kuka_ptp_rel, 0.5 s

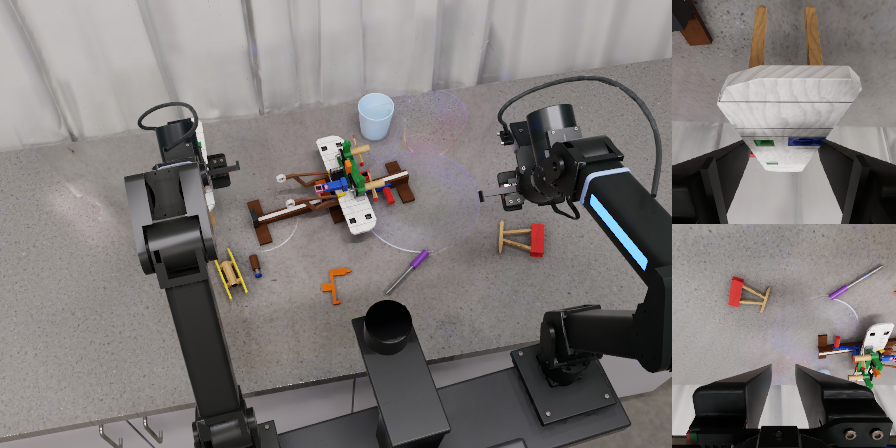R joints -5 64 45 -45 0 1, 257 -275 254, 41 -5 -91, 10 99 0, 24. L joints -2 128 79 -3 1 1, 535 228 130, 61 -4 -79, 5 100 -1, 56. Camera -237 174 1146, 50 -14 -85, -28 -96 0

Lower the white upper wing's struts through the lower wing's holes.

R: GRIP(22.9)
L: PTP_REL {A1 -18.16, A2 -3.85, A3 3.04, A4 -11.51, A5 -12.11, A6 -16.26}
L: GRIP(14.9)
